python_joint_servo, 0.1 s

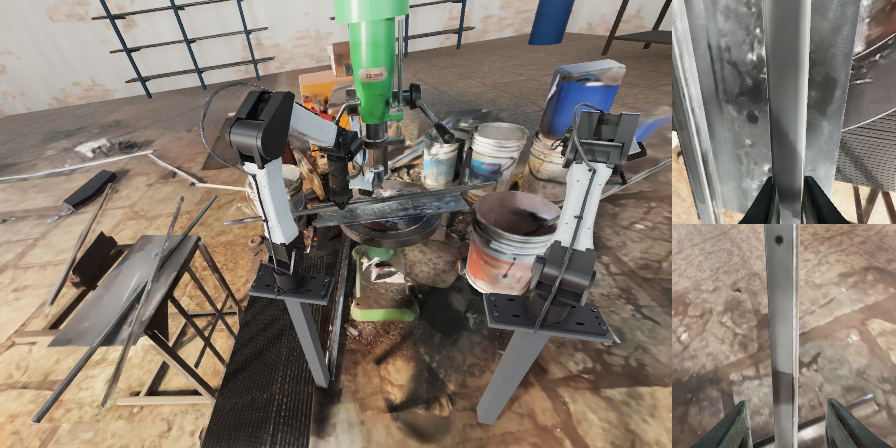R joints -21 152 126 -32 51 63, 511 -615 52, 4 -85 -52, -98 7 -19, 38. L joints -18 92 57 -45 -8 56, 296 208 63, 20 8 -98, -94 -28 -22, 14. Camera -418 -6 569, 75 25 -62, 23 -97 -12
right.servo_j([-0.358, 2.647, 2.204, -0.559, 0.898, 1.108])
right.gripper.move(0.038)
left.servo_j([-0.322, 1.602, 0.991, -0.787, -0.141, 0.969])
left.gripper.move(0.014)

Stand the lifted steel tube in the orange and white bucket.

right.servo_j([-0.334, 2.584, 2.137, -0.546, 0.893, 1.095])
right.gripper.move(0.039)
left.servo_j([-0.310, 1.509, 0.953, -0.804, -0.126, 1.006])
left.gripper.move(0.000)
